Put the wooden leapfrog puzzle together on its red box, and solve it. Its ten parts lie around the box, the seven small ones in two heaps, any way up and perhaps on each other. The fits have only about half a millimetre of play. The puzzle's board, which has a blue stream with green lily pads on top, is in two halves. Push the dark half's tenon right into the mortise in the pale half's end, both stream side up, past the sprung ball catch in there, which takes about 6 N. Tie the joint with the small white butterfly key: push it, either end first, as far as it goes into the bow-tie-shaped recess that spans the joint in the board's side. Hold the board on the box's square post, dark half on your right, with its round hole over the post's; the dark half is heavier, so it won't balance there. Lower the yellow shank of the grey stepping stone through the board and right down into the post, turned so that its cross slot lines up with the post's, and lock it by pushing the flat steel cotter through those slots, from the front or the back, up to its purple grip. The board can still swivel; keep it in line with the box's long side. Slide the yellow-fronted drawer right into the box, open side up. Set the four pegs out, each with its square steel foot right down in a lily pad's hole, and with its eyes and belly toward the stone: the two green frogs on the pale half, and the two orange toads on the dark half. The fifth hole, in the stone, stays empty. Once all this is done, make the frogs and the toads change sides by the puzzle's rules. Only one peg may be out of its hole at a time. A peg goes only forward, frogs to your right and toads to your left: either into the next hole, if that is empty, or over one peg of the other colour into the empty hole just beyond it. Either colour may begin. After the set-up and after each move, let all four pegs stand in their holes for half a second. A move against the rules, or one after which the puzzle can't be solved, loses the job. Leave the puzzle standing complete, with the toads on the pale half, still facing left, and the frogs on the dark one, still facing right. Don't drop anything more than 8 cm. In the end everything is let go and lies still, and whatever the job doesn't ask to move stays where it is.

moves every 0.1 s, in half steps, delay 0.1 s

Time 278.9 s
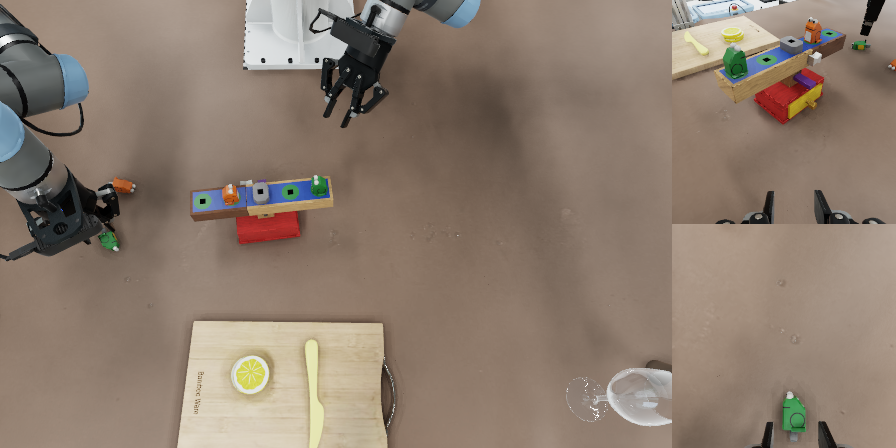C567 R403690321502600497417500444041 L506681378461573444417500556038

R506504580502430502500
R506502598502416504500
R505500608502406504500
R503496614502400504500
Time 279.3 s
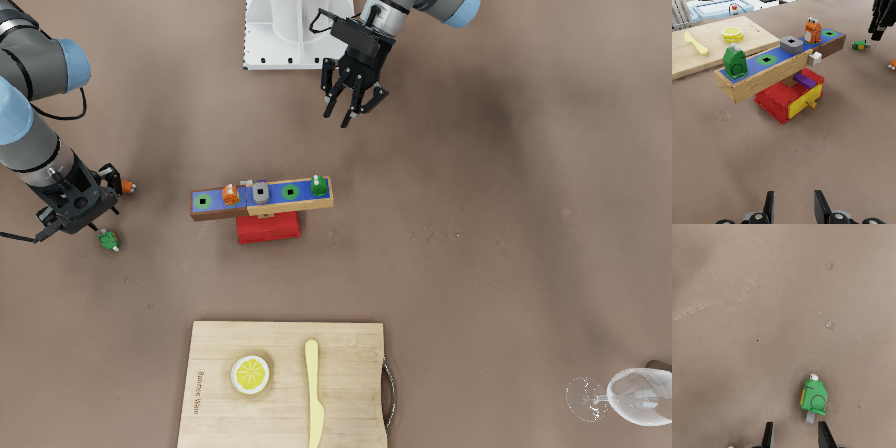C567 R404690330501600498433500426041 L506681378461573444417500556038

R503494610502402504500
R502492602502408502500
R502490588502422502500
R501492566502440502500
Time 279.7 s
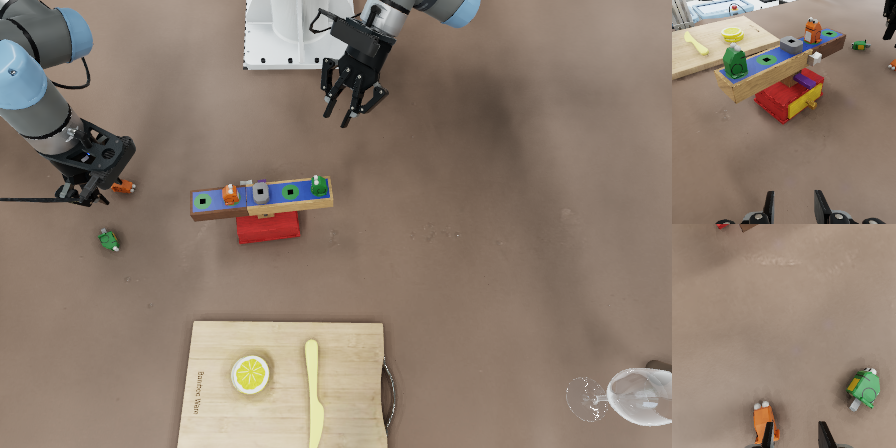C567 R404689344500600499472500404041 L506681378461573444417500556038

R500494544502462500500
R501498526500478500500
R501500514500488500500
R502500508
